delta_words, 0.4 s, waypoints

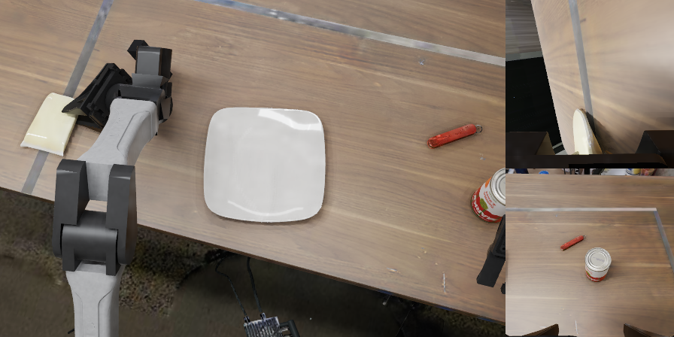R 351 818 165, 19 66 73, 97 -2 -25, 74. L -320 1023 467, -78 51 35, 45 86 -26, 29. Camera 1046, 0 94 34, 100 0 0

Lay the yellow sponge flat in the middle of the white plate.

R right 0 L left 14 down 5 away 5 tipaway 1 ccw 2 tipright 1 close 29
